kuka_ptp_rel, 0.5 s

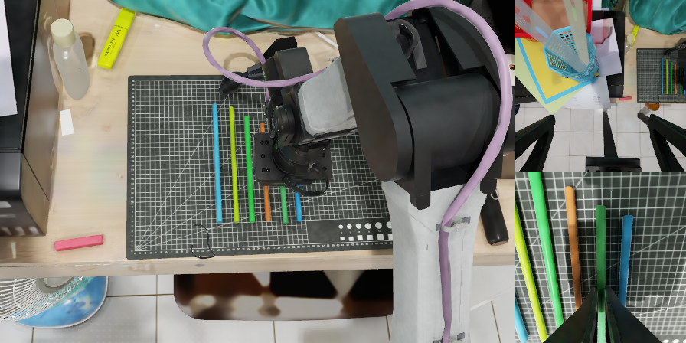R joints 12 133 60 -9 1 11, 357 -146 20, 14 1 -99, 2 -100 0, 6. L joints 13 74 92 -80 5 11, 272 268 452, 47 2 -88, 3 -100 -1, 90. Camera -2 -1 845, 40 -12 -91, -5 -99 11

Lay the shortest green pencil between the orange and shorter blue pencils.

R: PTP_REL {A1 -0.06, A2 0.01, A3 -0.09, A4 0.07, A5 0.01, A6 -0.04}
R: GRIP(0.0)
